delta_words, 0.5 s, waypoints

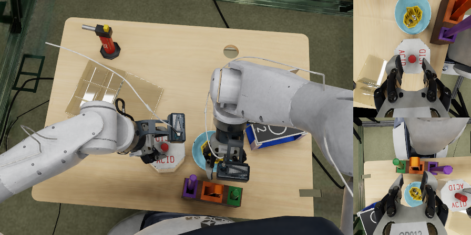R 111 886 118, -6 73 -68, -99 3 12, 45. L -36 910 196, 52 85 3, 5 0 -100, 50. Camera 1030, 0 96 29, 100 0 0

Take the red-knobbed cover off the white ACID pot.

R right 0 tipaway 0 open 1 L right 8 down 12 tipaway 0 close 1
